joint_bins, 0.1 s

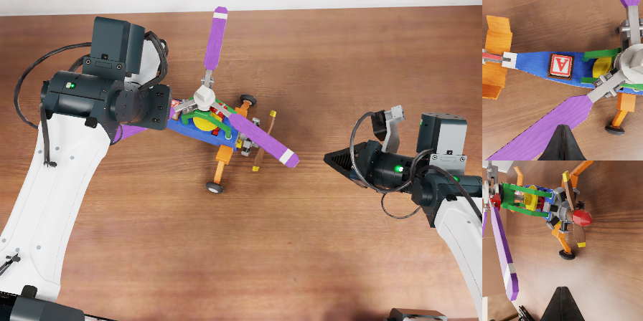R joints -5 75 42 -23 -52 26, 301 -140 173, 42 76 -49, 0 -54 -84, 0. L joints -13 92 90 -60 -1 0, 380 164 242, 45 -9 -89, -22 -98 -1, 0. Camera 24 20 904, 36 0 -93, -3 -100 -1

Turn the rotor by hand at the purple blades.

128 128 128 128 128 128 0 128 128 128 128 128 128 0
